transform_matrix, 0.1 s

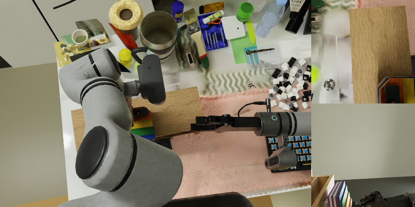R 278 -87 216, 12 99 7, 1 -7 100, 63. L 339 71 168, 3 -11 -99, -100 -1 -2, 19. Camera 126 36 989, 27 -4 -96, -14 -99 0
right matrix: -0.993 0.007 0.119 0.278 0.118 -0.070 0.991 -0.087 0.015 0.998 0.069 0.216; gripper: 0.063
left matrix: 0.008 -1.000 0.026 0.339 -0.994 -0.011 -0.107 0.071 0.107 -0.025 -0.994 0.168; gripper: 0.019

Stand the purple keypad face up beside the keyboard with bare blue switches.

right matrix: -0.991 0.004 0.135 0.294 0.133 -0.158 0.979 -0.108 0.025 0.987 0.156 0.255; gripper: 0.064
left matrix: 0.007 -1.000 0.028 0.340 -0.994 -0.010 -0.110 0.070 0.110 -0.027 -0.994 0.193; gripper: 0.000
